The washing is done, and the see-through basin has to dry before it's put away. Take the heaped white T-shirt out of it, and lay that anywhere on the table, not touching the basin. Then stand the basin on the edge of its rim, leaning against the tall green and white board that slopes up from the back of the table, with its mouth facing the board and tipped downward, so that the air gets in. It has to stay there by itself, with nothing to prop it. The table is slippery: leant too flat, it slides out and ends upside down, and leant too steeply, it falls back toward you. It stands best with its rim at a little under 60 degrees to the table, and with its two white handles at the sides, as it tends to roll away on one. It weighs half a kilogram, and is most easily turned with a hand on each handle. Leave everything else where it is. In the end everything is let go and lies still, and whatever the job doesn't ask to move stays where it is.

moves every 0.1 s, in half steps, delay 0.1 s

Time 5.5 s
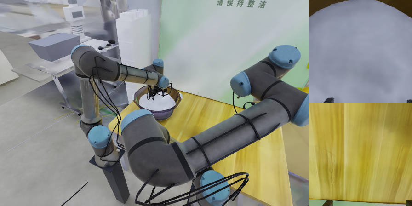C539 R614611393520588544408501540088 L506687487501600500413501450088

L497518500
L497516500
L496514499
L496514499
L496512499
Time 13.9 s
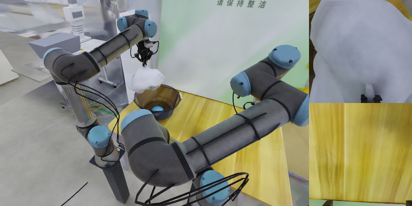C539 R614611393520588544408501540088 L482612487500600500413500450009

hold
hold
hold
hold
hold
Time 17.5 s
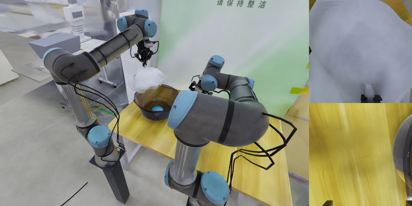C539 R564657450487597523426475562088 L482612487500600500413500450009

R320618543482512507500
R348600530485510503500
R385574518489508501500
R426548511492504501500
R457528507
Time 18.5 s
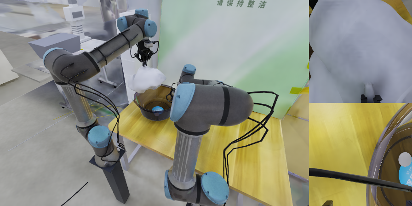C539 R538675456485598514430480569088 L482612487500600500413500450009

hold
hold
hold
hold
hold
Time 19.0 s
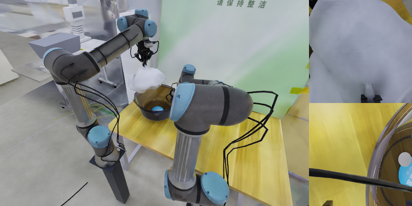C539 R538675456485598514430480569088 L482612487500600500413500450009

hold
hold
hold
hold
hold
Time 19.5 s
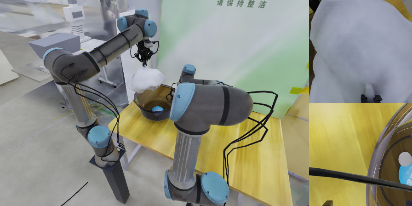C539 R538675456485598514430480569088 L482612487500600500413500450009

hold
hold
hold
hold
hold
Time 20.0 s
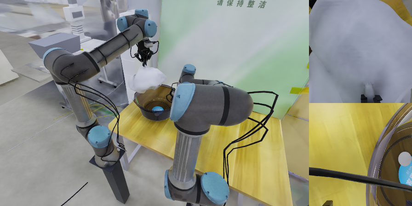C539 R538674456485598514430480569088 L482612487500600500413500450009

hold
hold
hold
hold
hold
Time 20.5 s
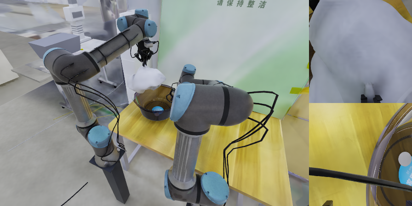C539 R538674456485598514430480569088 L482612487500600500413500450009

hold
hold
hold
hold
hold
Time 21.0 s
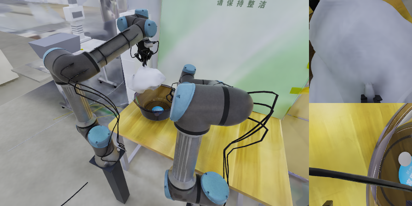C539 R538674456485598514430480569088 L482612487500600500413500450009

hold
hold
hold
hold
hold
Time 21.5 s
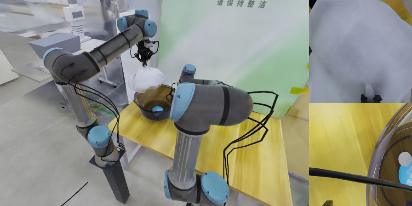C539 R538674456485598514430480569088 L482612487500600500413500450009

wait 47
R497508500
R495516504
R494522505
R494528505
R494528505
R495526504
R495524504
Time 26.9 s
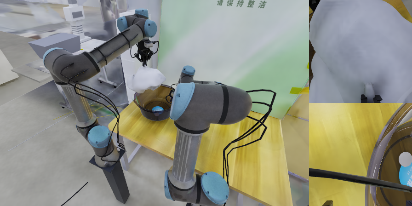C539 R537678457485598514430480569088 L482612487500600500413500450009

R495522504
R496520502
R496520502502500501500
R496518502
R496516502
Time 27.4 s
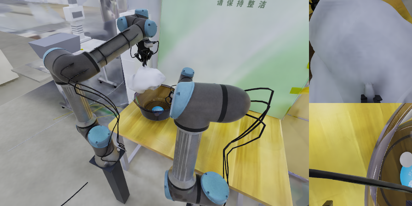C539 R536681458485598514430479569088 L482612487500600500413500450009

R496514502
R497512500
R497512500
R497512500
R497510500
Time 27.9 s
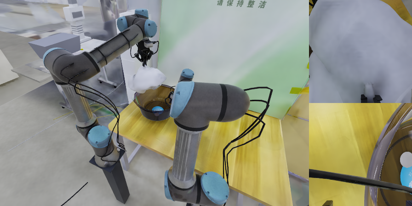C539 R536682458485598515430479569088 L482612487500600500413500450009

R497510500
R497510500
R497510500
R499510502
R499510502
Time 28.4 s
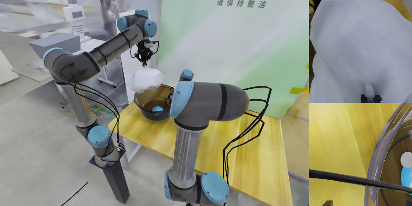C539 R536684458485598515430479569088 L482612487500600500413500450009

R499510502
R497510500
R497508500
R497506500500500500460
R498504499500500500460
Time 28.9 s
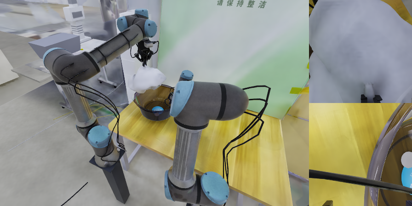C539 R536685459485598515430479569088 L482612487500600500413500450009

R498504499500500500460
hold
R500502500500500500460
R500500500500500500460
R500500500500500500460
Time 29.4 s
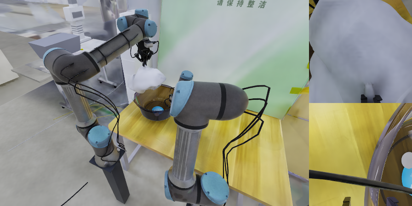C539 R535685458485598515430479569047 L482612487500600500413500450009

R500500500500500500460
R500500500500500500469
R500500500500500500485
R501500498500500500485
R501500498500500500485
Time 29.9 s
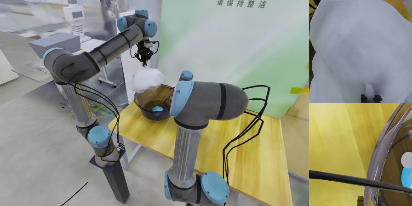C539 R535685458485598515430478569015 L482612487500600500413500450009

hold
hold
hold
hold
hold
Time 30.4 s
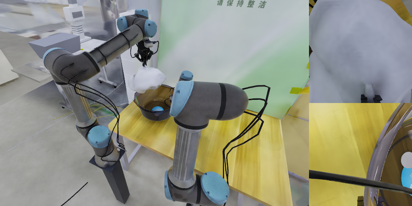C539 R535685458485598515430478569015 L482612487500600500413500450009

hold
hold
hold
hold
hold
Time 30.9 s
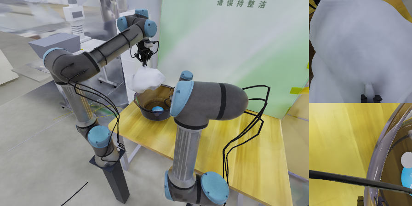C539 R535685458485598515430478569015 L482612487500600500413500450009

hold
hold
hold
R510498493 L501502498
R521498489500502500490 L501504498
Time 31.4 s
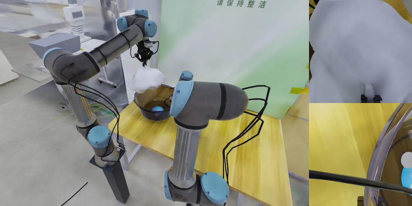C539 R535685458485598515430478569015 L482612487500600500413500450009

R532496482 L500506497
R541496479498504499490 L500508497
R545494477 L498508496
R539494479498504499490 L498506496
R540494480 L498506493
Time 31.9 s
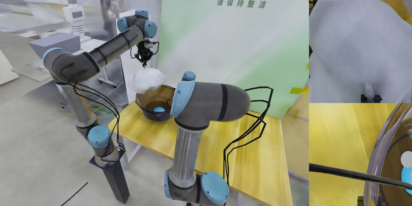C539 R540685456485598515431479570015 L482613487500600500413500450009

R540494480501504498490 L497506490500498500491
R543496477 L499506489
R545496477501506498490 L497508488
R545494477 L497508488500496500491
R547494478 L497508488
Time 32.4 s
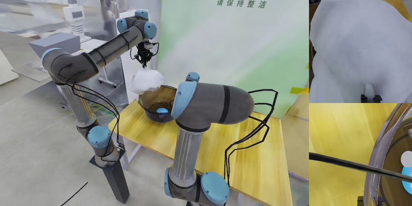C539 R546685452486598515433479571015 L482614485500600500414500450009

R547494478500506500490 L497508488
R543494480 L497506488
R541496479 L497506485500496500491
R541496479500504500490 L497508485
R543496477 L496508482
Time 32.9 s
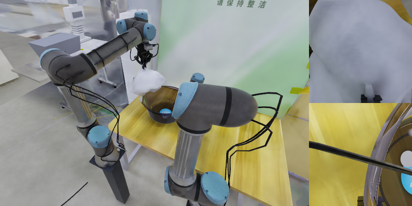C539 R552685449486598515434479573015 L481615483500600500415500448009

R544496476500504500490 L496508482500496500491
R545498477500504500490 L495508481500496500491
R545498477500506500490 L496508479500494500491
R545498477 L496508479
R545498477 L496508479
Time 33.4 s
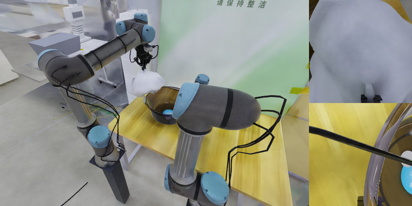C539 R559685446486598516436479574015 L481617481500600500416500446009

R544496476500504500490 L496510479500496500491
R544496476502504501490 L494510478500494500491
R544496476502506501490 L494510478
R545498477 L494510478500494500491
R545498477 L494510478
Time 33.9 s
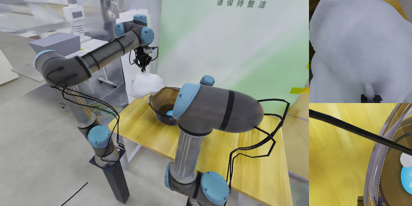C539 R565684443486598516438479575015 L480618477500600499417500444009

R545498477501504498490 L495510476502494501491
R547496475501504498490 L494508475
R545496477 L495508476502494501491
R545496477500506500490 L494510478
R545496477 L494512478501494498491
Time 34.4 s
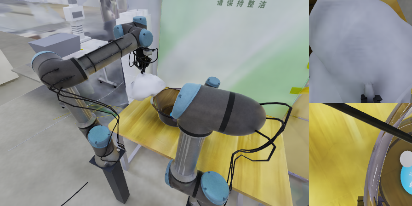C539 R572684439487598517439479577015 L479620474499600500419500442009

R545498477 L494514478
R545498477500506500490 L493514477501494498491
R545498477 L494516475
R545498477 L494516475500494500491
R547496475500504500490 L495516476
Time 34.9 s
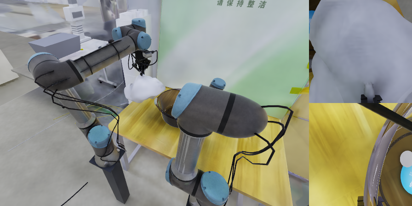C539 R578685436487598517441479578015 L479622471500600500420500440009

R544496476 L495516476
R544496476500504500490 L494520478500494500491
R544498476500506500490 L496526479
R545498477 L496530479
R545498477 L496534479500496500491
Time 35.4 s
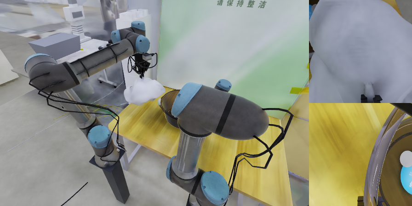C539 R585684432487598517443479579015 L478625467500600500422500438009

R545498477501506498490 L495536481
R545498477 L495536481500496500491
R545496477 L495536481500494500491
R545496477500504500490 L496536482
R544496479 L498538483
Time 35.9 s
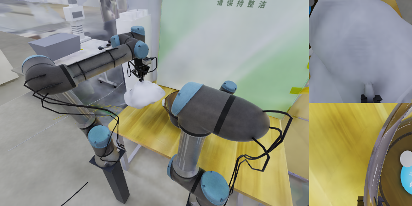C539 R591684429488598518445479581015 L477630464500600500423500436009

R543498477500504500490 L497542485
R543498477 L497544488
R543498477500506500490 L497546488500496500491
R543498477 L497548488
R543496477 L497548488
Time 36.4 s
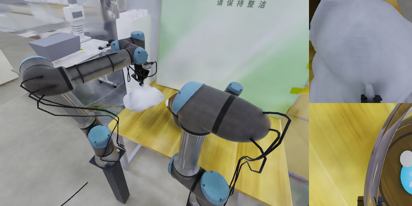C539 R598685426488598518447479582015 L477637462500600500424500435009

R543496477500506500490 L497548490
R540496478 L497546490
R540498478 L498548493
R541498479501504498490 L498548493
R541498479 L498548496
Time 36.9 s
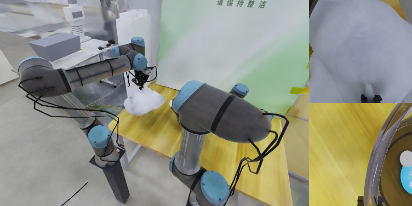C539 R604684423489598518449479583015 L477644461500600500425500434009

R543498477501504498490 L498550496
R543498477 L500550497
R543496477500506500490 L500550497
R543496477 L500550497
R541496479 L500548497
